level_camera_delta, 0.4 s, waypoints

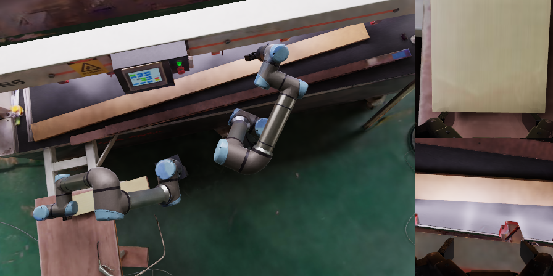R 253 1308 653, -17 88 44, -93 0 -36, 88. L -847 1692 -174, 0 100 0, 26 0 -96, 88. Camera 1701, 0 99 15, 100 0 0

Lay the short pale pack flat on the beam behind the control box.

L527500499500496500500
